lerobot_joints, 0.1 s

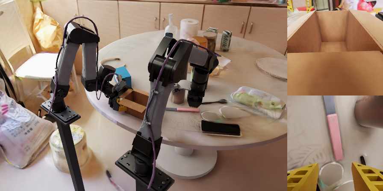R joints 3 110 82 -53 -9 -113, 391 -212 73, 15 17 -97, 87 44 21, 44. L joints -20 114 17 69 59 27, 230 25 35, 14 -96 -24, -99 -13 -4, 72. Camera -427 -637 730, 61 54 -57, 66 -75 0
{"right_j1.pos": 3.0, "right_j2.pos": 110.1, "right_j3.pos": 82.1, "right_j4.pos": -52.8, "right_j5.pos": -9.5, "right_j6.pos": -113.2, "right_grip.pos": 47, "left_j1.pos": -20.3, "left_j2.pos": 114.4, "left_j3.pos": 16.8, "left_j4.pos": 69.3, "left_j5.pos": 58.8, "left_j6.pos": 27.1, "left_grip.pos": 77}

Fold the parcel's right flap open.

{"right_j1.pos": 3.0, "right_j2.pos": 110.1, "right_j3.pos": 82.1, "right_j4.pos": -52.8, "right_j5.pos": -9.5, "right_j6.pos": -113.2, "right_grip.pos": 46, "left_j1.pos": -19.8, "left_j2.pos": 117.0, "left_j3.pos": 16.9, "left_j4.pos": 69.6, "left_j5.pos": 62.3, "left_j6.pos": 26.9, "left_grip.pos": 100}
